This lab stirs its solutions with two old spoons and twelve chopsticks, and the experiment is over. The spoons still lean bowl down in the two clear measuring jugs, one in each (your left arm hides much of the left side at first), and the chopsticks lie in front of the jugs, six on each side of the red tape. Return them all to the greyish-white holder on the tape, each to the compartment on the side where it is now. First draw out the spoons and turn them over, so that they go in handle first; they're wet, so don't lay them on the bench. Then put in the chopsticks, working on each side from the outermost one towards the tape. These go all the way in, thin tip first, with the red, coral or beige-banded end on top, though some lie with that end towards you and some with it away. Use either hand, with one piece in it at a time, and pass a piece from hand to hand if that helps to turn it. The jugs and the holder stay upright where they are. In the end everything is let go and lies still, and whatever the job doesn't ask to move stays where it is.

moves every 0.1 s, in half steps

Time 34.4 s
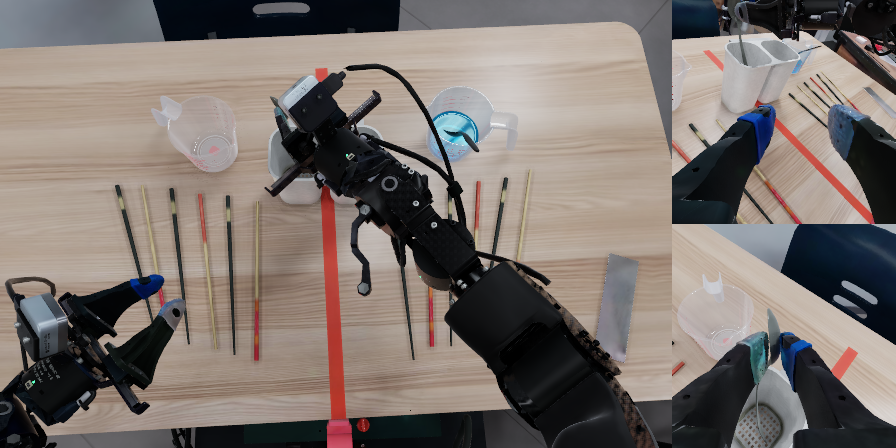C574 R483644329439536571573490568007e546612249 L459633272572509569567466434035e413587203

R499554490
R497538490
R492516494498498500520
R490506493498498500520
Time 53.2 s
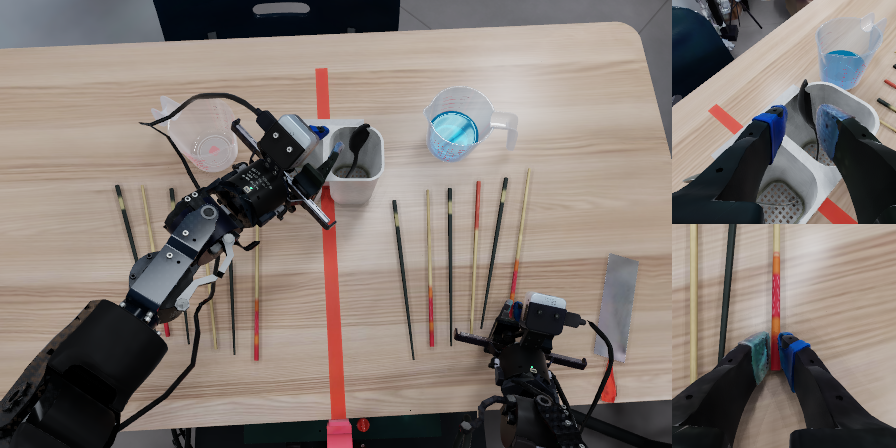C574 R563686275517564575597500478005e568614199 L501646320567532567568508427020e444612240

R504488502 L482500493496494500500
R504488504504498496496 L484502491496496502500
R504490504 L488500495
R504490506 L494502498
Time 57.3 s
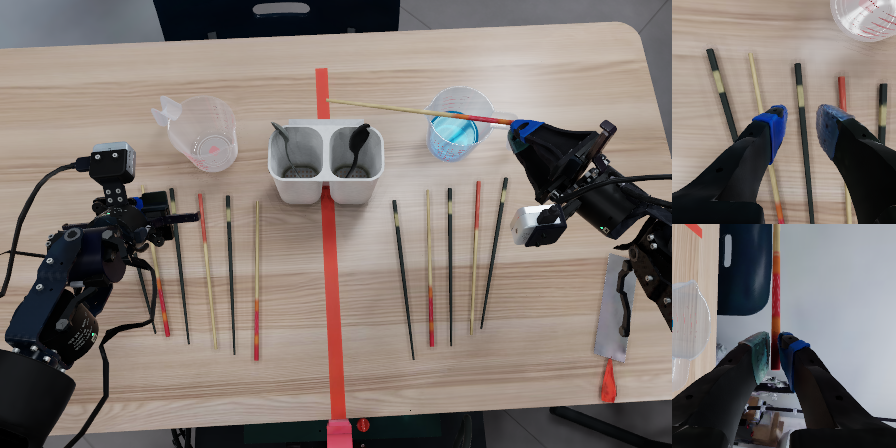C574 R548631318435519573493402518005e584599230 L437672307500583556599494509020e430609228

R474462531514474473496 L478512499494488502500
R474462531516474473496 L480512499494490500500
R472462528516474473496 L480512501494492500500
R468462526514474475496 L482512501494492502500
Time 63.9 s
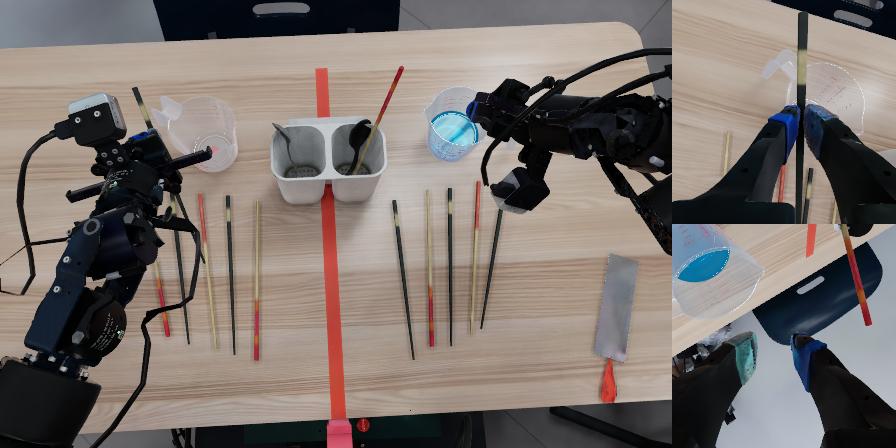C574 R542642325454573550417445505022e580589248 L445644321490556582595482524005e434613227

R519524487483534513500 L537448512522502497496
R508508496472554532500 L531448514522502499496
R504502500459574548500 L529450512520502499496
R500500500453580555500 L527452512518500499496e524516497
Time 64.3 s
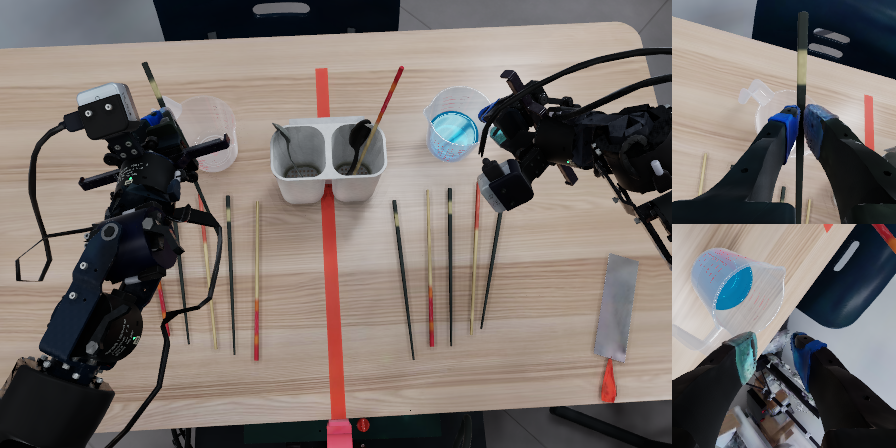C574 R546644324458574552445434550022e580592246 L451634323491544589596479520005e436614227

R496500500453580557500 L527452510520502499496e530518496
R492500500453580557500 L530458508518502497496
R494502498453582557500 L528462506516502497496
R494502498453580557500 L524462507516500499496
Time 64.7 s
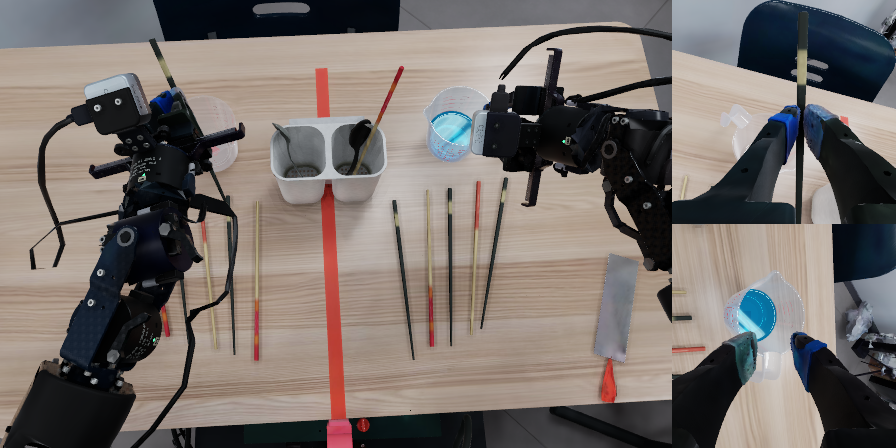C574 R545644324457574552513448585022e578597245 L456626325492533594595475517005e440617227

R500504498451580553500 L524462507516500499496
R504506500466560538500 L523464509516502499496e532514500
R500510498481540525500 L524464507516502499496e536516498
R506526494485534513500e506500494 L520470505514500497496
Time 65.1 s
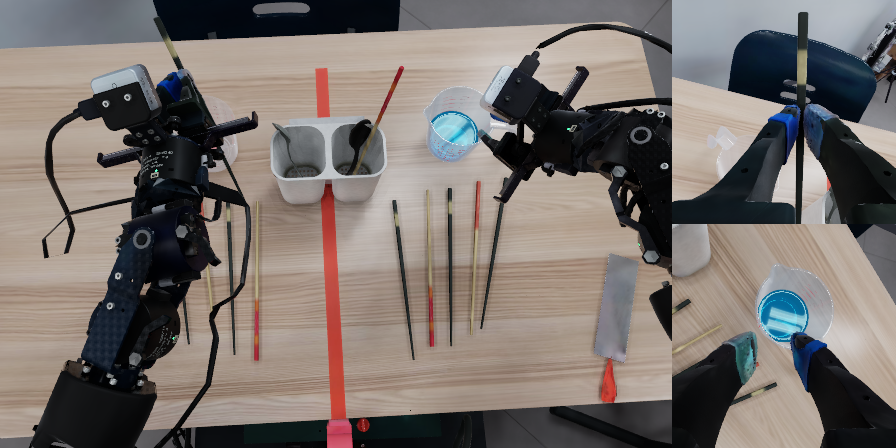C574 R546646324459575552556476579022e578599244 L460619326492523597596474514005e445619227

R512534493487536509500e506498492 L524472505512502499496
R519544487488536503500 L522472505514502501496
R527542492490538503500 L520472505514502499496e530510500
R523546485486538505500 L522474505514502499496e534512498
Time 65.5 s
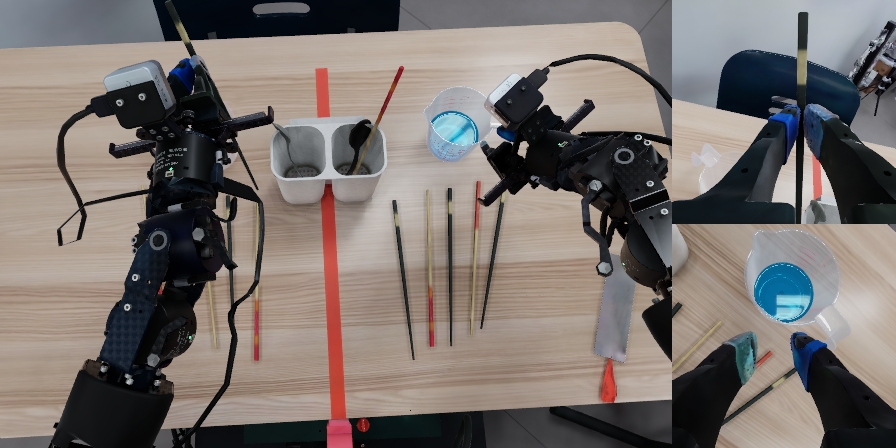C574 R550653322470578555575484564022e578600242 L464614327494514599596473510005e448620227

R519544487488538505500 L518478505512500499496
R515544487488538505500 L522482505512500499496
R515544485488538505500 L520484505514500501496
R515542485488538507500 L522488505514502501496
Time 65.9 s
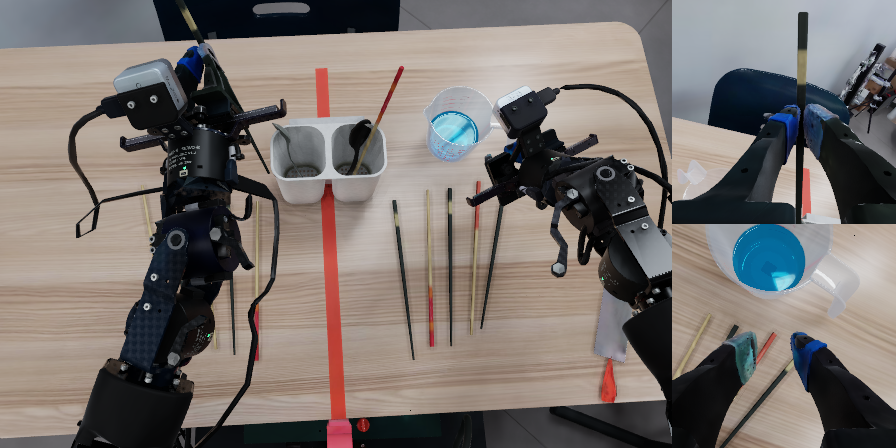C574 R554662320483582555590490542022e576603240 L467610328493504600596472508005e453621227

R515542485488538507500 L524492505512502501496
R515542485488538505500 L522496505512502501496
R513542485488538505500 L524498505514502501496
R511540483488538505500 L520502505512502503496
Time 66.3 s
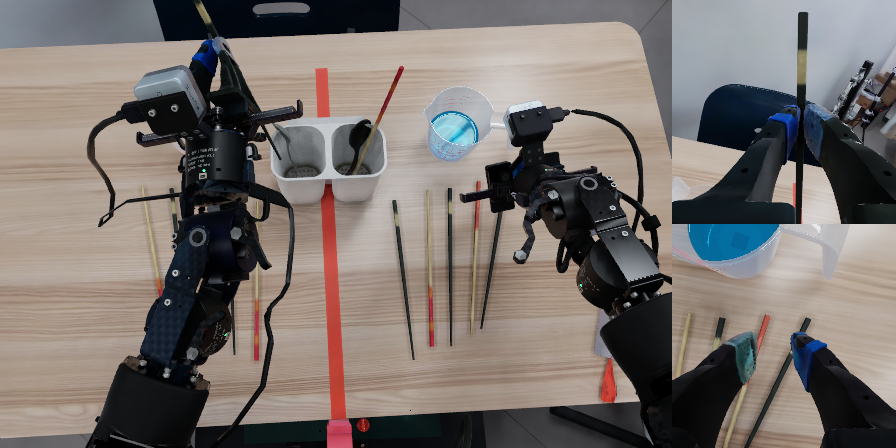C574 R558669317495586552598495517022e572607240 L471609329494495600596472505005e455622228

R511540483488538505500 L522504505512502503496
R505526490494524506500 L514502503508500500496
R503522490494522504500 L514504503504502500496
R505522488494524504500 L512502503506502502496
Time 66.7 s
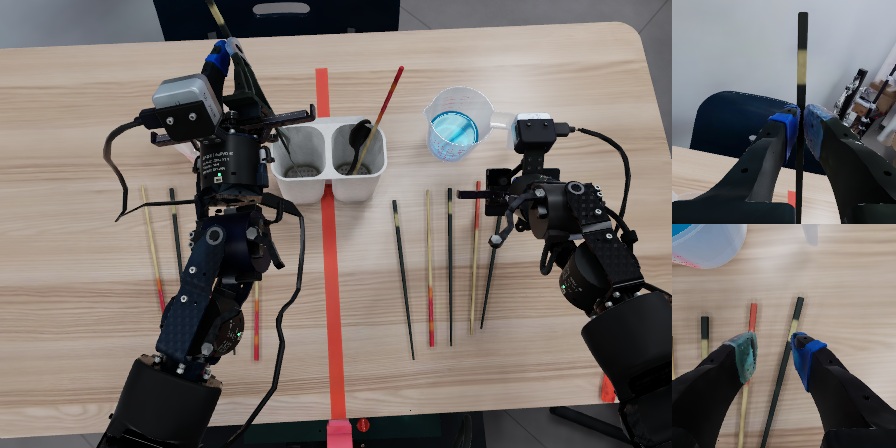C574 R560674315503588547600498499022e569609240 L474609329494489599596472503005e457622228

R505522488494524504500 L510504503506500502496
R502516492494514504500 L508504500
R500512494496512504500 L508502500504502500496e490496507
R502512494496514504500 L506502502e487496509
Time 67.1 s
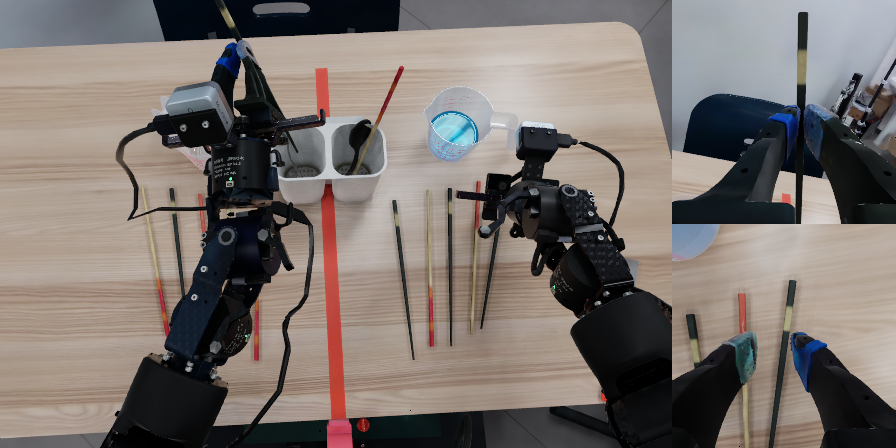C574 R561678312506590543599499488022e567610240 L476610329495487599596472501005e458622228

R502512494496516502500 L502502504504500502496
R502512494496516502500 L500500502506498502496
R500512494496516504500 L504502502
R500510496498512504500 L506502502
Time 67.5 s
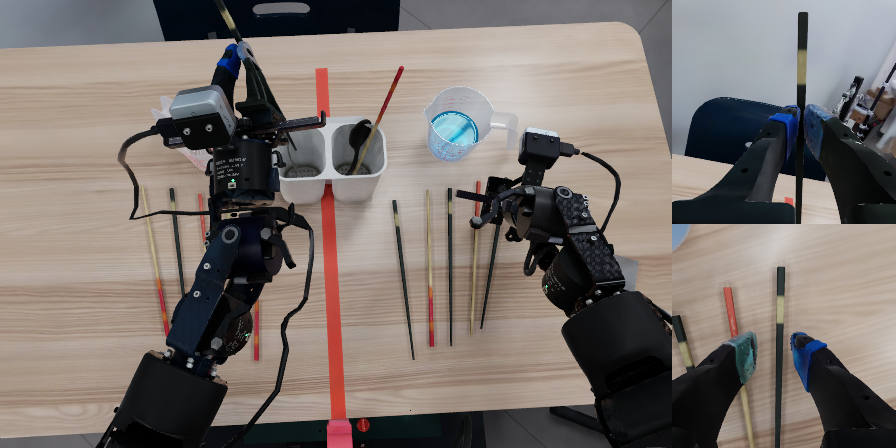C574 R562681311509591539598499478022e566611241 L476611329494485599596473502005e458622229

R500504500 L504500502
Le492496506
Le490496505
hold
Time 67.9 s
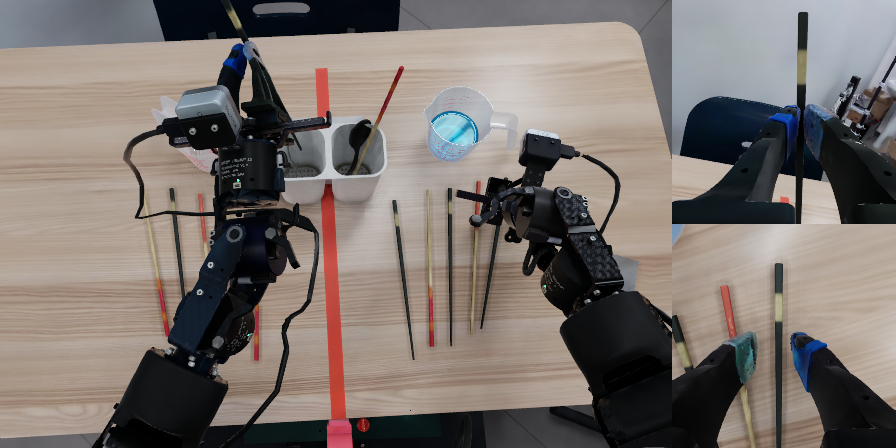C574 R562681310509592539597500477022e565611241 L477611329495484599596473500005e457621229

L496498502
hold
hold
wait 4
R500506502 L502514498
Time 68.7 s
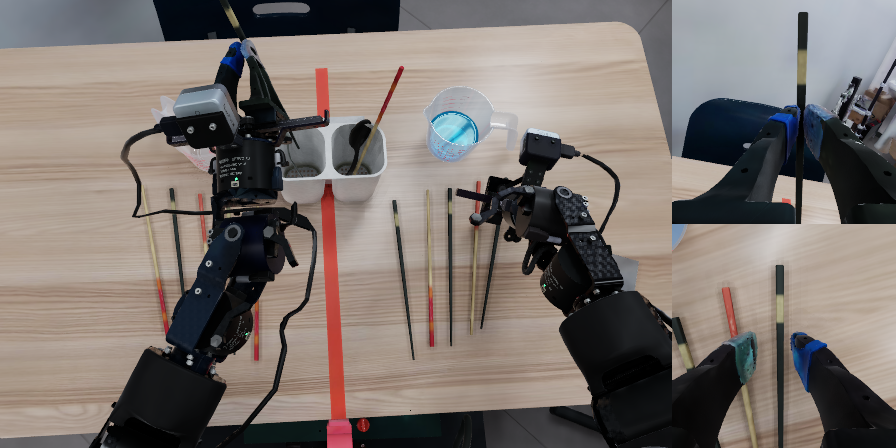C574 R562681311509591539597500476022e565611241 L476611330494484598596473501005e457621230

R502512502 L504528498
R502518502 L508554496500502500496
R502520502 L512570495
R502516502 L508566494
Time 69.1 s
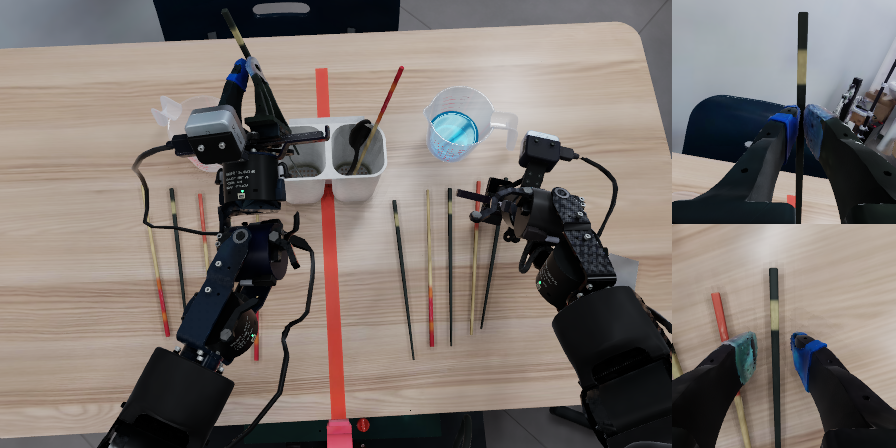C574 R563684311510591539597500475022e563611243 L477619329495482598597474500005e459621230

R500512502 L510566493
R500510502 L512570493500500496496
R498508500 L510566495e513494519
R500508498 L510562497e513492525
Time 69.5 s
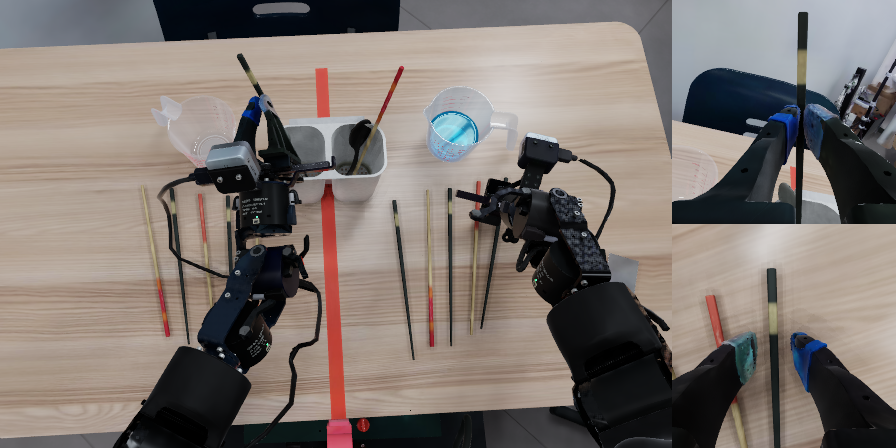C574 R563686311510591539597500475022e561611244 L479634327495483598596472501005e462621231

R498506500 L512552499
R498504500500498498478 L506544500
R498502500500498498478 L508524500
R500504498498498498490 L506506502500500500518
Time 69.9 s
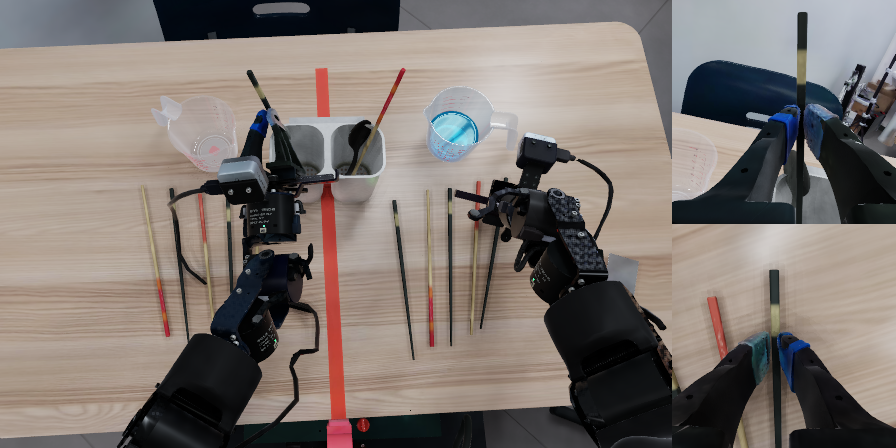C574 R563686312510591540597500475005e561612244 L479640327495483598596474500006e465620234

R500504498 L502504502500500500518
R498490494502498500500 L502502500500500498513
R494476492504498500500 L504500500
R487452489512500501496 L505500490
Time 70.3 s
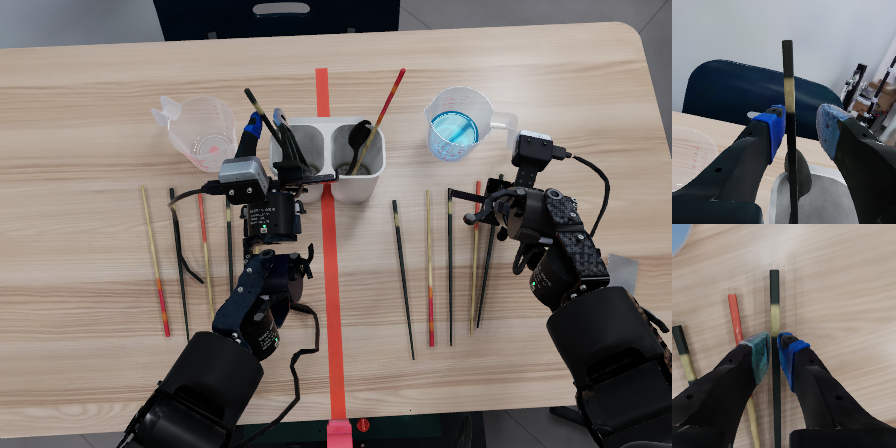C574 R560683312509590543597501477005e563612241 L480641327495483598596474500021e465620235

R487438487520502501496 L503502480e479506485
R485440487520498503496 L501502478e475508483
R482440493520498503496 L490518463492502504500
R480434501524498501496 L481522451488498503500
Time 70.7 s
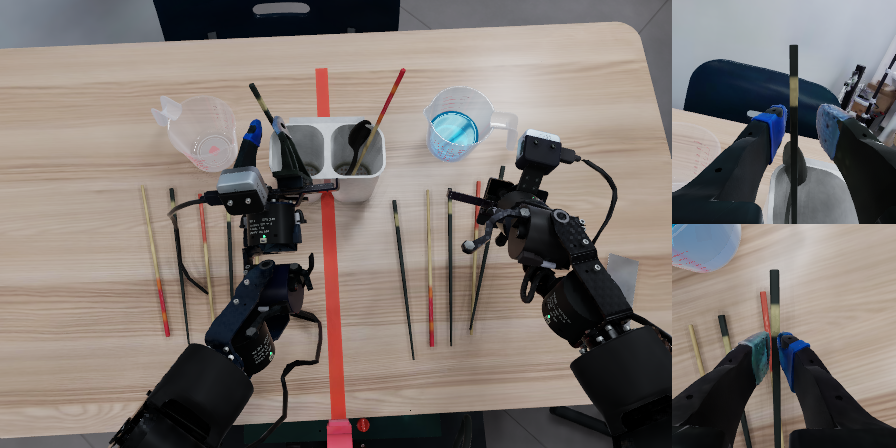C574 R556671311507583555597506478005e570612233 L479640323494484599596473501021e461621231

R472430506528498502496 L477530441486498503500
R471432508526498502496 L472538438480498503500
R471432512526498502496 L463542440476498503500
R473432514526498502496e489514479 L459544442476498503500
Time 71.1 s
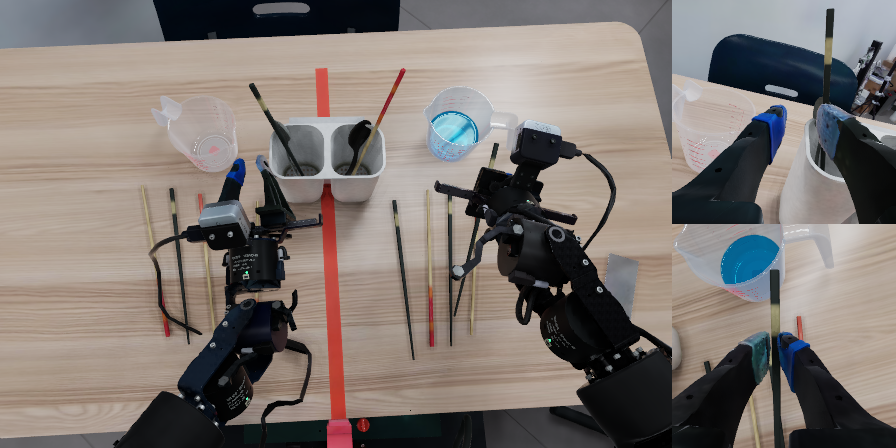C574 R550657313506572570597511481005e571613229 L473646312493496600597475506021e453623220

R473434514526498502496e481518479 L459546444476498505500
R465436514526500506496 L459544446476498505500
R461438514526498506496 L459542448476496505500
R465434518528498504496 L461542448476496505500
